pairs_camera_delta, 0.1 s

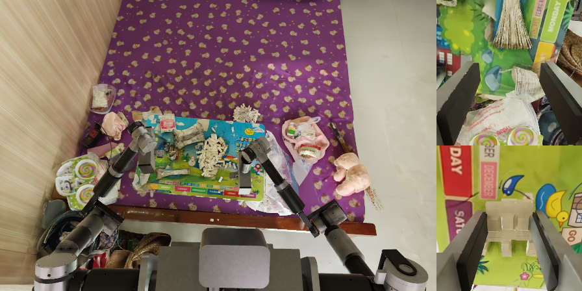R 100 155 1303, 0 42 91, 0 -91 42, 26. L -260 67 1230, -1 41 91, 7 91 -41, 36. Camera 1293, 1 -41 -91

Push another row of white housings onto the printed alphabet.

R: position x=+11 y=-39 z=+20 rotation rx=+0.0 ry=+0.1 rz=+0.4 grip=-4 | L: grip=-1
